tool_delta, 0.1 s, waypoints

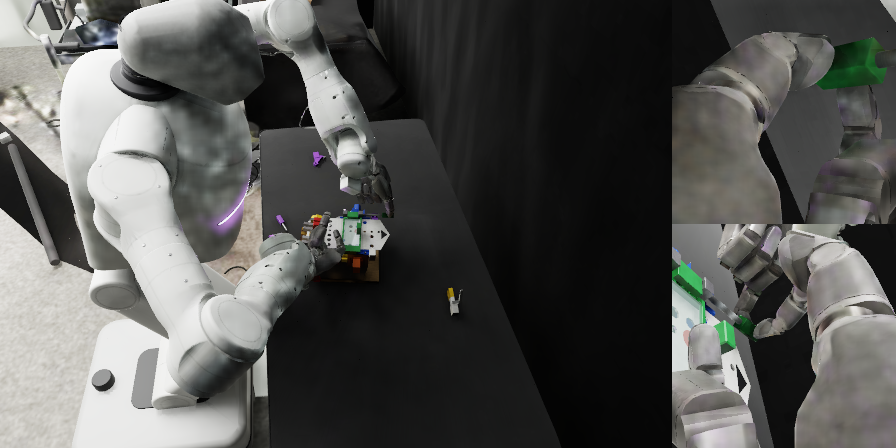R -16 858 806, 8 1 100, -30 -95 3, 48, tips -51 -67 200, -49 -126 200, -24 -78 97, -5 -82 91, 16 -87 80. L 145 930 914, 31 75 -58, -3 62 78, 10, tips -41 85 192, -41 103 192, -25 77 99, -5 79 94, 14 83 85. Camera 1058, 0 73 69, 100 0 0

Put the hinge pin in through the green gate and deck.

R500500500500500500501t500499500i500501500l500500500 L502500500501500502490t500500500i500500500
